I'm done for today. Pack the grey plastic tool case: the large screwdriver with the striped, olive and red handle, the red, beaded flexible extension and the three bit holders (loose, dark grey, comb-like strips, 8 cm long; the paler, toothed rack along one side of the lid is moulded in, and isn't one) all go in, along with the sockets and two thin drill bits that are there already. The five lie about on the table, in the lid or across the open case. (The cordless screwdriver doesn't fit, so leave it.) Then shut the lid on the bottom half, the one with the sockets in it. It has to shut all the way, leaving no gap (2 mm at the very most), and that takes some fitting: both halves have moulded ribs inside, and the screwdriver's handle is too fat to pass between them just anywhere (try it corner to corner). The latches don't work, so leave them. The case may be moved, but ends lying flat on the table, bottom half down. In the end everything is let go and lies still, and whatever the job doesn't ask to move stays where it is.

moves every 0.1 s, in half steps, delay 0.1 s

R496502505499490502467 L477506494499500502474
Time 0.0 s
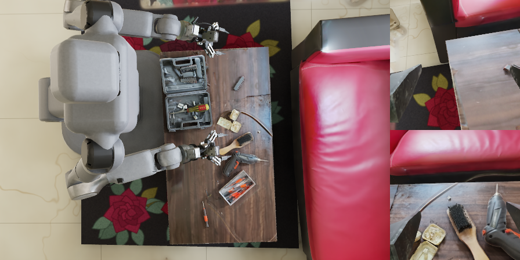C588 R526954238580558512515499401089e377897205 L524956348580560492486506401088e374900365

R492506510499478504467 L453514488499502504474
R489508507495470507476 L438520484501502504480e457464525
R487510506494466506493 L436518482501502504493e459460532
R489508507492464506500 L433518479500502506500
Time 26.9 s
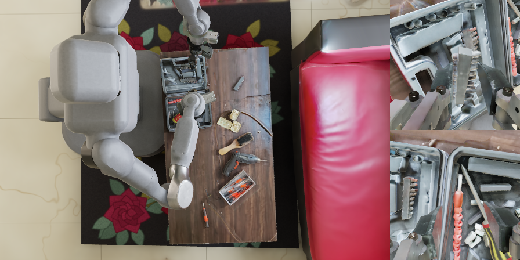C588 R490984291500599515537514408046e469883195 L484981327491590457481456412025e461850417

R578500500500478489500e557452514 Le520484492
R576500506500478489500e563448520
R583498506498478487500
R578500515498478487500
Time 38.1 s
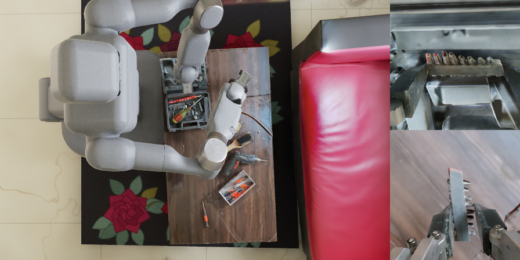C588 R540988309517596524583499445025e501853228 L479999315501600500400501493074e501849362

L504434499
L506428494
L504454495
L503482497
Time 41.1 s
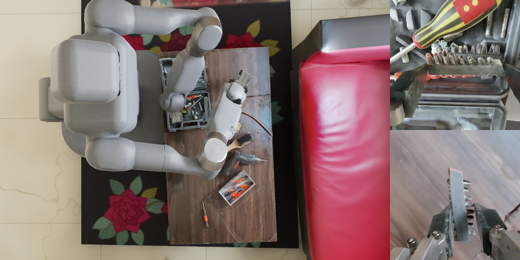C588 R540988309517596524583499445025e501853228 L466992285502600500401502487074e501857344

L497518503
L495516502
L497510503502498501514
L494506504502498501509
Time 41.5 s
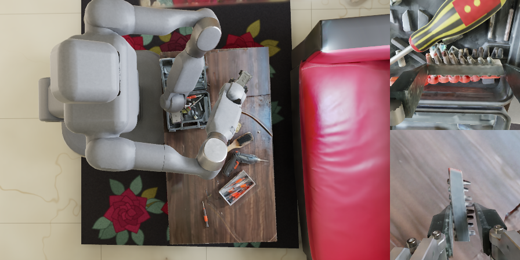C588 R540988309517596524583499445025e501853228 L466994285501600500401501487075e500859344

L497502501500500500507
hold
hold
hold
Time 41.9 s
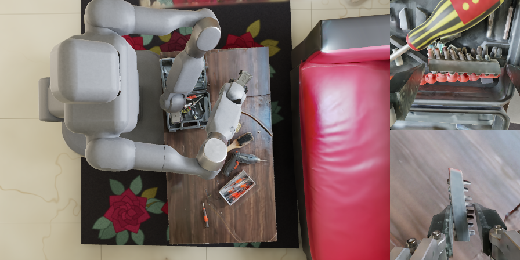C588 R540988309517596524583499445025e501853228 L466995285502600500401502487083e500859345

hold
L497472501
L497444503497498501500
L492436510486490497500
L481442523477482494500
R479500486500508500490 L465460532474480495489
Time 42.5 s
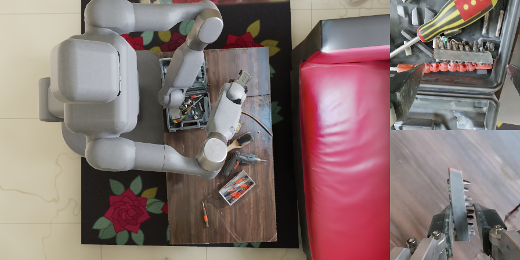C588 R540988309517596524583499445025e501853227 L466985286503600493402502481083e500855353

R459500471500518500490 L461476533472480494489
R441500462500522500490 L460488535472478494492
R435500462502520501490 L457492538475478493500e452532600
R434500464501520503490 L460492537475478491500e446538593
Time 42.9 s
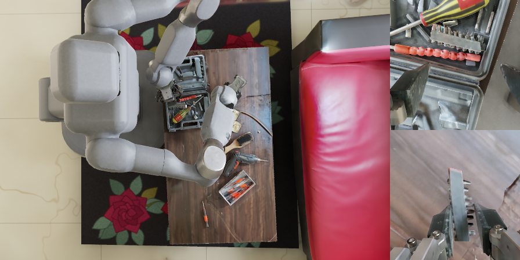C588 R533987303521595521576497435025e500854221 L461980291513596473406503465072e495856373

R436500460501522503490 L455494537475478493500
R436498465501522503490 L458496536475478491500
R435500462501522503490 L459496539479478488500
R436498465501520503490 L459498539479478488500
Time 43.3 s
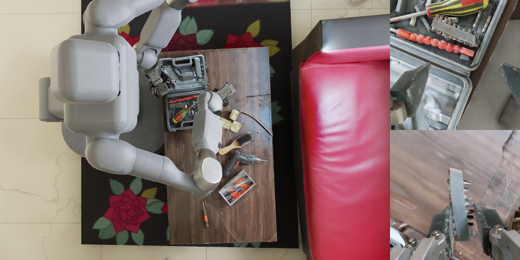C588 R521987294524595517564498423025e496857211 L455978297526587458413502450072e484863389

R435500462501520503490 L460498537479478488500
R437500463502522501490e466530452 L463502540480476484500
R436500460499522502490e463532453 L463504540480476484500e421550538
R433500462501522503490 L460506541482478485500e413550537
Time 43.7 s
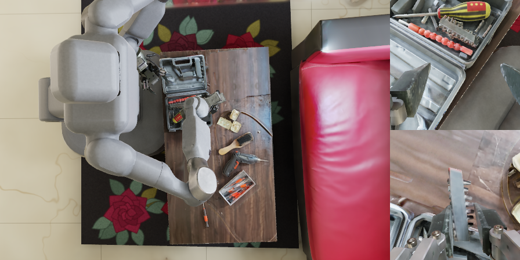C588 R510987286527595513551498414025e491861203 L449976302544574449423502436072e471872397

R436498465501522503490 L466504541483478481500
R437500461501522503490 L470504536483478481500
R444500467501518503490 L471506534486480485500e401538527
R460502475499512502490 L481506525491486488500e410520532
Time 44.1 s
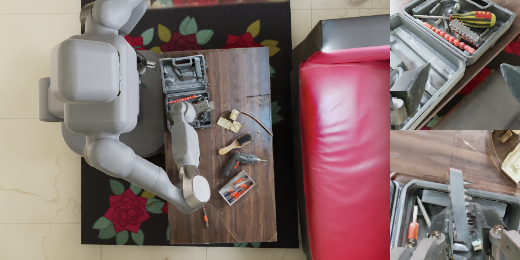C588 R498986278528595510537499407025e485865196 L443975308561559447434501425072e455882402

R467500480500510500490e477518481 L487506525495486490500
R471500481500510500490e475516481 L492502516495488490500
R470502483501510503490 L486504514494490492500e438510514
R479500488500508500490 L492502512496492492500e434502519
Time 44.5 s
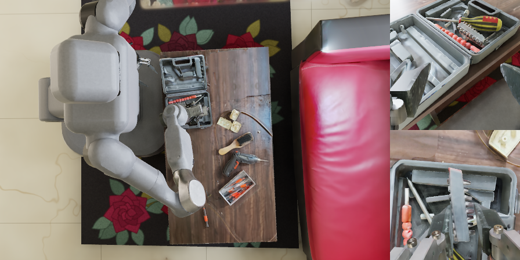C588 R491986274529596507529499404025e481867192 L440974311569551449440501420072e442886405

R485500488500506500490 L492506516498494495500
R486500493 L495502507498496495500
R492500493 L496502511498494493500e452502509
R495500496 L492500510494492492500e437502510
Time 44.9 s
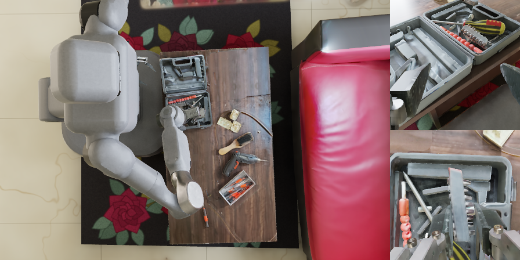C588 R489986273529596507526499404025e479868191 L439974313574546451444501417072e433887407

L488504517496490492500
L492504512498492493500
L496504505e471500503
L501502504e478494507
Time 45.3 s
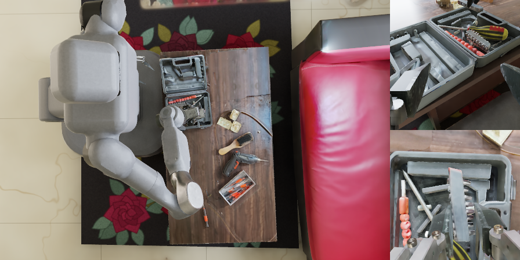C588 R489986272529596507526499404025e479868191 L437974315578541453448502414072e424888408

L501502504
hold
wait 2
R500516500500502500490
R500530500
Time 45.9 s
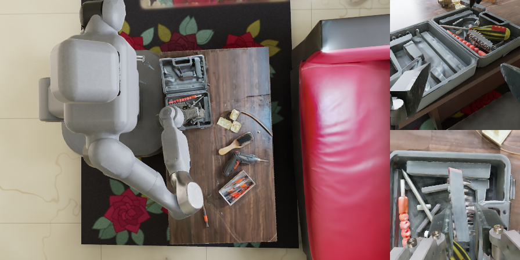C588 R488987272529596507526499403025e479868191 L438974315579541454449502414072e422887408

R500534500
R500532500
R500528500
R500526500
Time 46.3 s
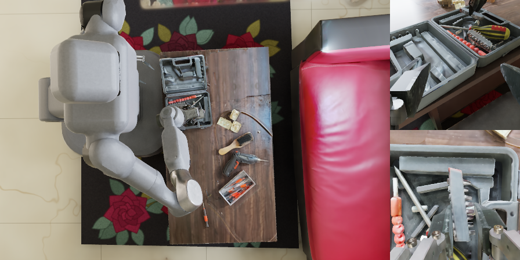C588 R488993272529596507525499403025e478871192 L437974315579541454449502414072e422887408

R502522501
R502518501
R502510501500500500514
R502506501500500500508
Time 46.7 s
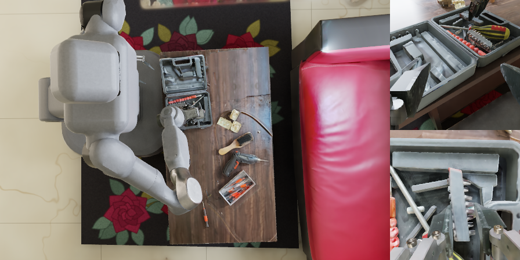C588 R488996272529596507525499403025e478873194 L437974315579541454449502414072e422887408

R500504500500500500506
hold
hold
hold
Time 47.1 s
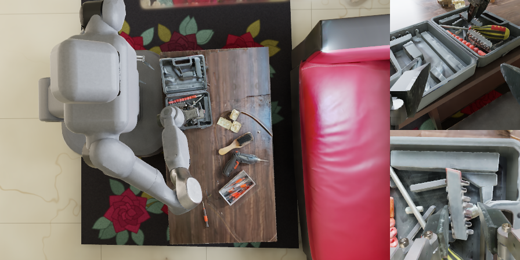C588 R488997272529596506525499403032e478873193 L437974315579541454449502414072e422887408

R501470503
R499440504
R493430527502502505500e498488487
R485436550505504510500e500500500
R480460567506504513495
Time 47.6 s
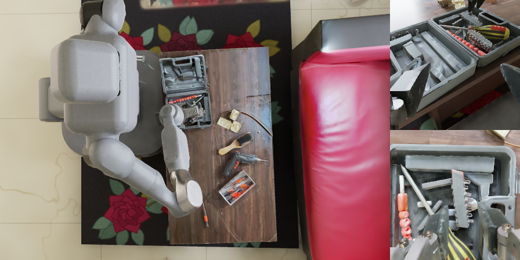C588 R487987274526596506524499403032e479871192 L437974315579541454449502414072e422887408

R476480574507502515495
R478492575507504515500
R480494569506504513500
R478496569506504513500e497534539
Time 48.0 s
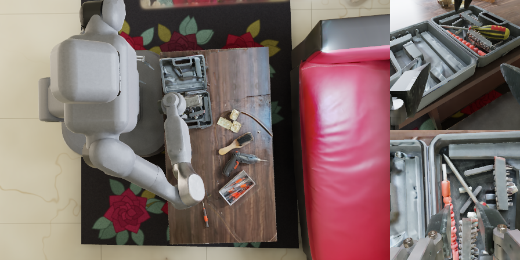C588 R481983288515598509521506402028e480874199 L437974315579541454449502414072e422887408

R475496570505504515500e493536538
R475496570505504515500
R477496572508504513500
R474498567507504515500
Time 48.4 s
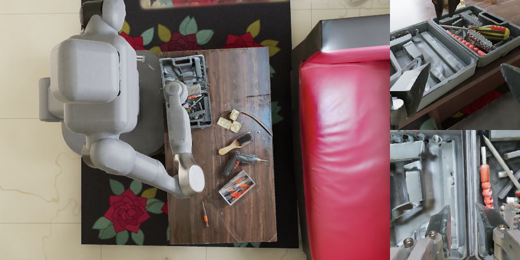C588 R475983302505599513518512402028e480880207 L437974315579541454449502414072e422887408

R472500567505502515500
R472502567506502513500
R468502567506502513500
R463506563506502513500e478536539
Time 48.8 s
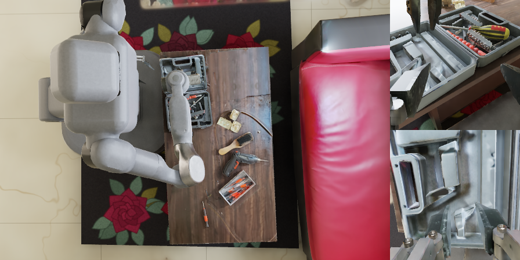C588 R469983315495598517514518403028e480885215 L437974315579541454449502414072e422887408

R463506563506502513500e474538538
R475506536503504510500
R479506531504502508500
R476508532504502508500
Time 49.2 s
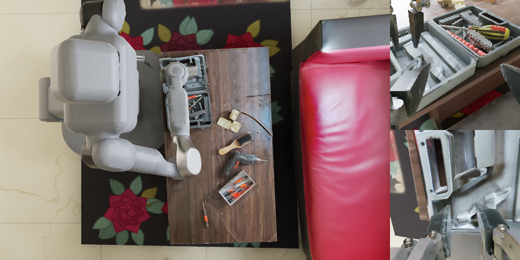C588 R463984325488597520512522403028e477890222 L437974315579541454449502414072e422887408

R473506533504500506500
R484504522
R488504517501502504500e484516509
R488504517e481518510
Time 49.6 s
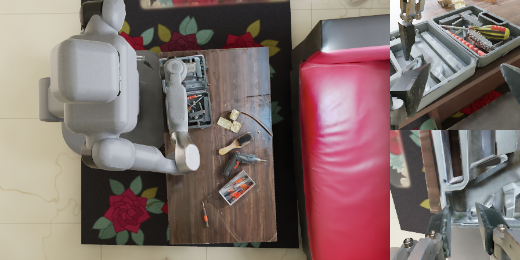C588 R458985330485596522511524404028e475892225 L437974315579541454449502414072e422887408

R488504517503502503500
R488502515
R492502512501500503500
R492502512
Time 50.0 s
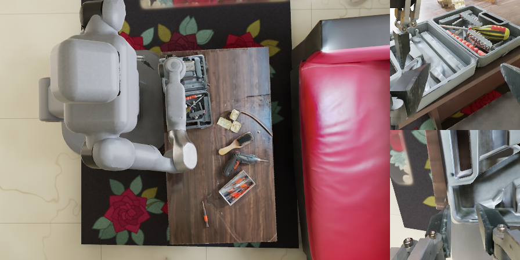C588 R456986333483596524509525404028e473895227 L437974315579541454449502414072e422887408

R492502512501500504500
R492502510
R498500506e487510500
Re488508498
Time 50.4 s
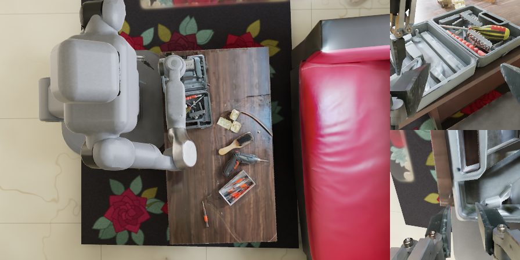C588 R454987335482595524509526404028e472895229 L437974315579541454449502414072e422887408

hold
hold
hold
R501514504
R499528508
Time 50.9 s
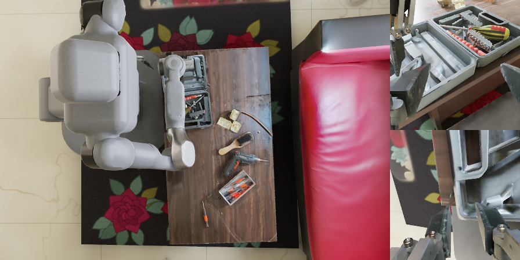C588 R454987335481595524509526404028e471897229 L437974315579541454449502414072e422887408

R497536509
R495536509500498500500
R495532507e477516511
R495530507e476518508
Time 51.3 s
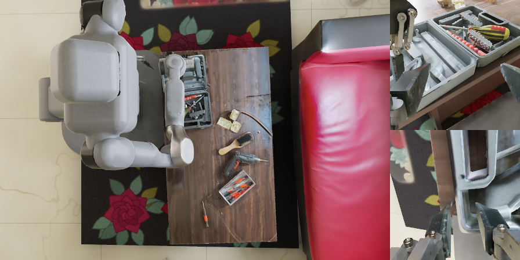C588 R454993337482595524510526404028e469898231 L437974315579541454449502414072e422887408

R494524506
R497518508
R501510504500500500471
R497504501500500500471
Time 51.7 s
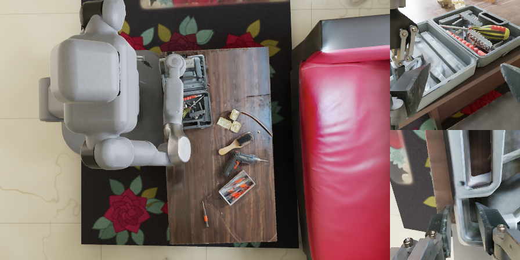C588 R454997338481595524509526404023e466900233 L437974315579541454449502414072e422887408

R497500501500500500482
R498502499500500500488
R498502499500500500488
R498500499500500500488
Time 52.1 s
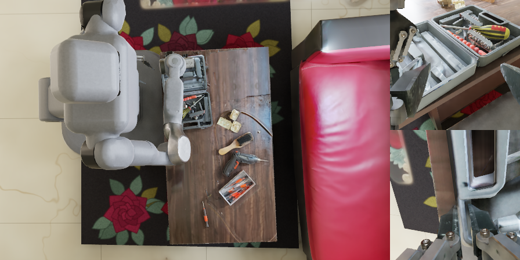C588 R454998338481595524509526404013e466900233 L437974315579541454449502414072e422887408

R498484499
R498466499
R501446498
R503434497e500498477
R505434493516500502490e492498444
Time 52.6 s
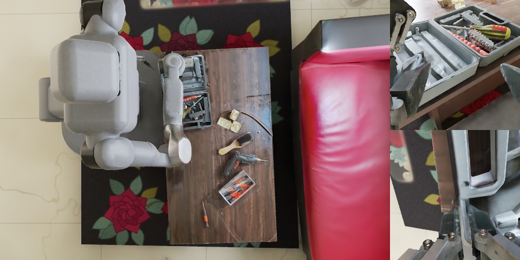C588 R454991337481595524509526404010e467899230 L437974315579541454449502414072e422887408

R503438491528500504491
R504444478533500503491
R504444476535500504491
R504446470538500505492
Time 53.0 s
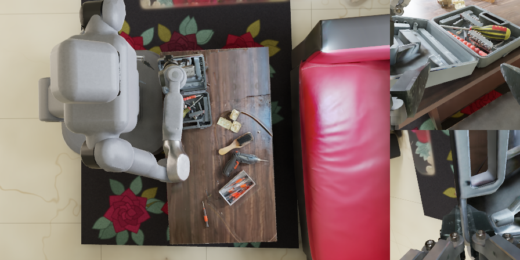C588 R454979336479588542509544411009e464897215 L437974315579541454449502414072e422887408

R506446466538500505492
R505454462535502504492e456472402
R505458462532502505492e458470415
R504466463528500504492
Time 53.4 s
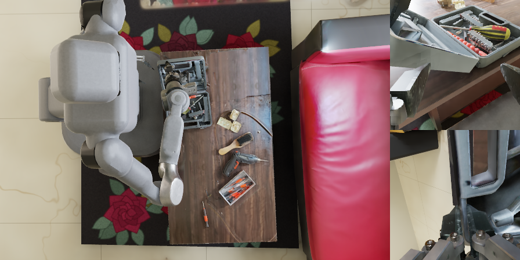C588 R455969330476573565507568427009e458891195 L437974315579541454449502414072e422887408

R506472466525500502492
R504480470520500503492
R505484474518500504492
R503494484510500501492e504480482
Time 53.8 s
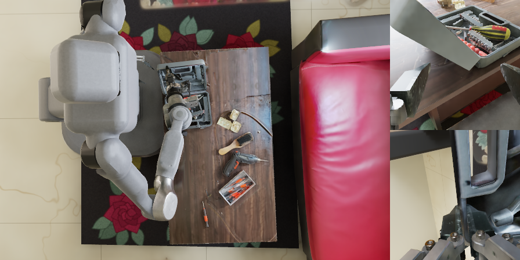C588 R455963325475559577506580440009e453886184 L437974315579541454449502414072e422887408

R503500492e511488493
R501504496
R501504496
R501504496
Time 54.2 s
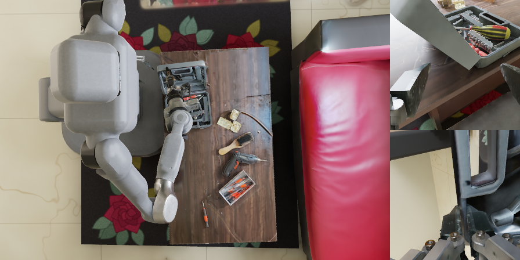C588 R455962324474556579505582443009e453884182 L437974315579541454449502414072e422887408

R501504496
R501502496
R501502498
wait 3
L511502498501496496500
L523502495505490491500
L541504493509488486500e460516486
Re519488500 L549504492509486486500e452512487
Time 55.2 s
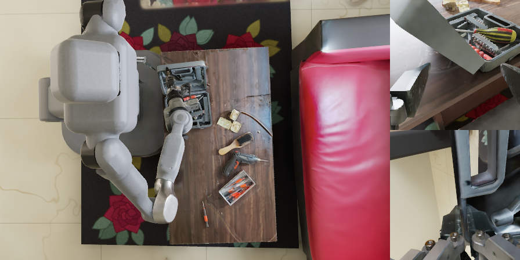C588 R455962324474557578505582443009e454884182 L441974314582538458452506412072e421889406

Re523486500 L549506498505490491500
L542502496
R501502498500500500518 L525502502503500499487e486490510
R500500500500502500518 L512498502502500501487e480490508
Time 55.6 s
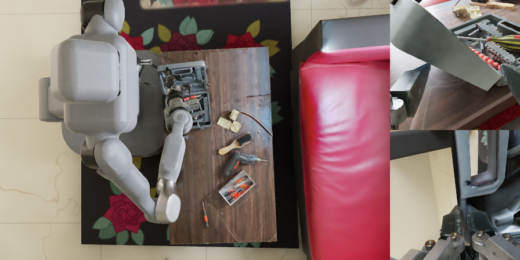C588 R455962324475557578505582442009e456882182 L449975313586535463457511411071e416891405

R500500500500500500515 L499500504499498502491
R496492505502500501505
R497492508
R498494506
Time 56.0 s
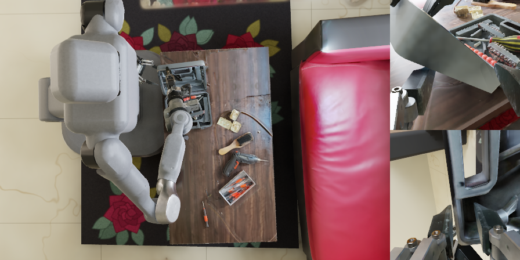C588 R456963323475558578505581442025e456882182 L450975313586536463457511410061e414890406

R499496504
R507482479
R513466456
R523464440498500499500
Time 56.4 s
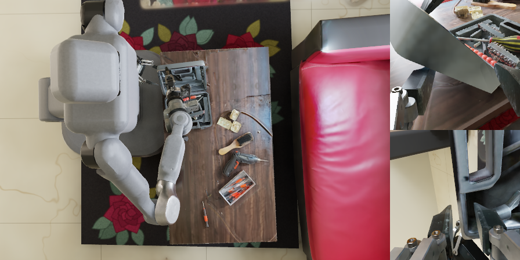C588 R456960321475557578505581442025e456880180 L450975313586536463457511410061e414890406

R524464438496500499500e503442456 Le466490507
R526468439494500498500e502440458 Le459488507
R523470436492500497500 L499502508
R521472435494500498500 L506490496502502494492
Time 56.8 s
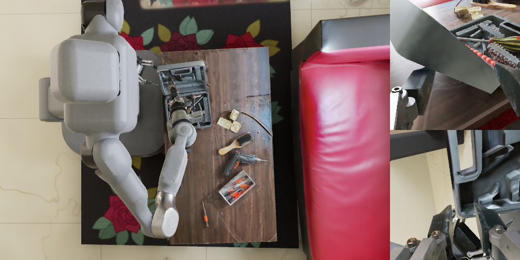C588 R460954309474559576505580440025e455870171 L450975313586536463457510410061e410889406

R523472436494500498500 L510482489503502491492
R525476435494502498540 L517480481503502491494e463498496
R525478435494502498540e488440468 L521480476501502490500e458500494
R524486432494502498540e487442470 L525480473502500488504
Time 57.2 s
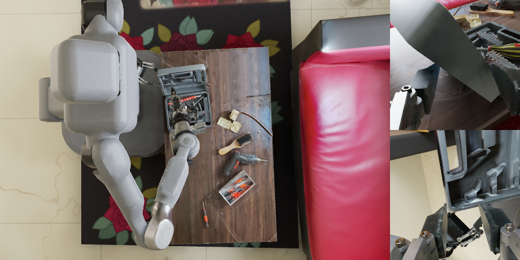C588 R463948296475562574505577437045e451860164 L452972310587531462456515411053e408889406

R523492430494500498525 L525484466502502488500
R521500427494502498514 L528486463503502486505
R523506428495504496506 L530488462503502484500e468518472
R523512428 L525490460506502483500e459520466
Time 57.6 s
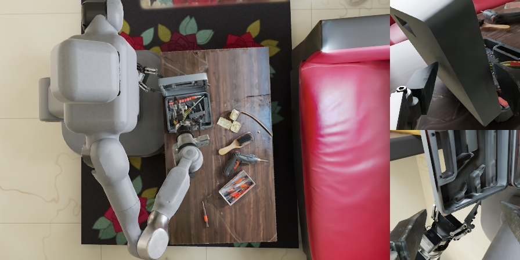C588 R467947282476564573506576435078e447850159 L457967302589523461456519412058e406893401

R523514428e484464486 L513498462509502482500
R525518428e487466489 L505502468509504480500
R524524426496504499500 L502506475512504479500
R521526427497504497500 L503512480514504479500e464516464
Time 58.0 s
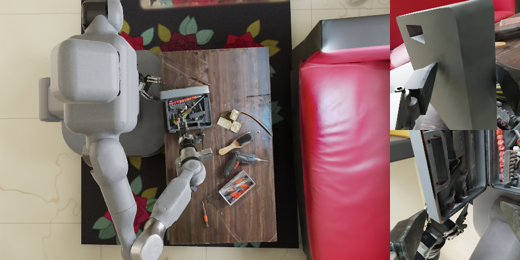C588 R470949269477565573506575435079e443844156 L460964292590511459457529414058e402898394

R519526428 L503514480514504477500e458514462
R519526428496504499500 L501524485516504478495
R521528427496504499500 L500528487516504478495
R520528426 L502530488516504478494
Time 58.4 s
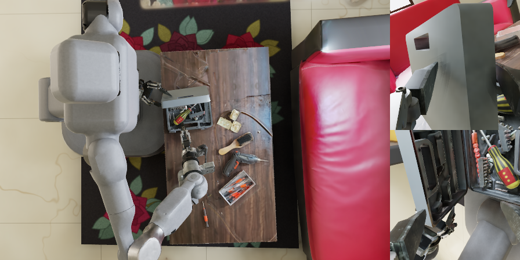C588 R474953256479565573506575434079e441840155 L460964286589497455460542419057e399902385

R520526426496504499500 L500532487517504476500e474516453
R520526426497504497500 L497534490516506478500e469514451
R521526429 L498542499517502483500
R519528428496504499500 L499544502519502483500
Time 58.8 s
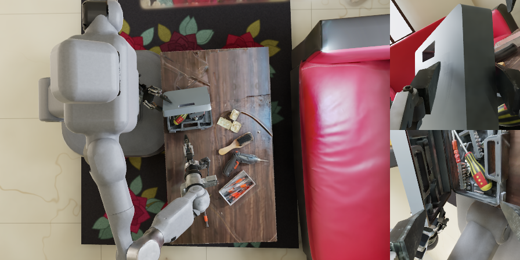C588 R477958243481566573506575434079e441838154 L460967280585484449465555424052e399907376

R517528428496504499500 L499542496520502486500
R516526429 L499544496524504493500e481504476
R518528430496504499500 L496546492524504498500e472496488
R513518458 L497548501525500502500
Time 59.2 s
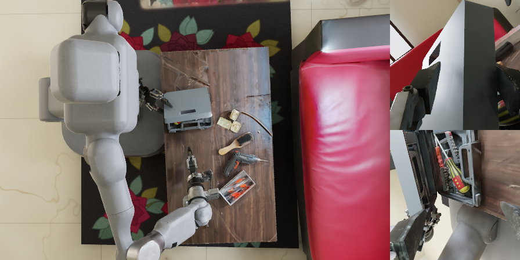C588 R481962229483567572506574433079e441839154 L461971276580481444469567433052e400909370

R502508484e514490503 L496546499524500504500
Re516488503 L495540502521500505500
L494538504519500507500
L495538509517500506500
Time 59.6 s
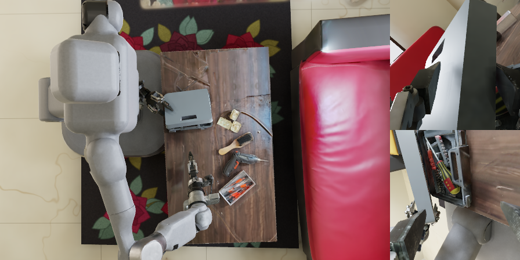C588 R481964226484568572505573432079e442838155 L461977273579488440468575443052e399909369

L494536511517500506500
L492536510515500505500e472492501
L492534512513498505500e471494498
Re518488504 L489534513511496506500
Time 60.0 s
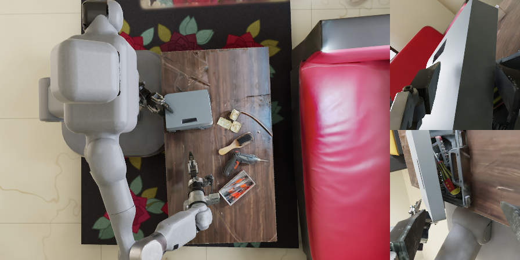C588 R481964226484568572505573432079e443837155 L461980271578493438467579449052e398909370

Re521488505 L483534513509498505500
L476530515507498505500
L471522515507498505500
L462518512504498506500
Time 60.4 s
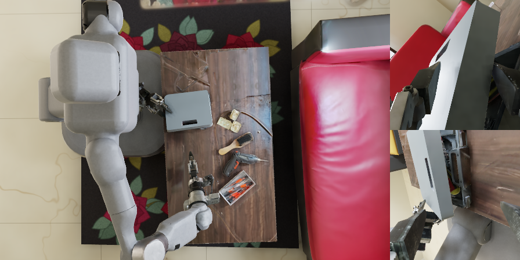C588 R482964226484568572505573432079e445836155 L459983271578495438466581451052e397909368

L458516511504498506500
Re520488505 L453514519504496506500
Re523488506 L449510531505496504500
L451506536508494507528
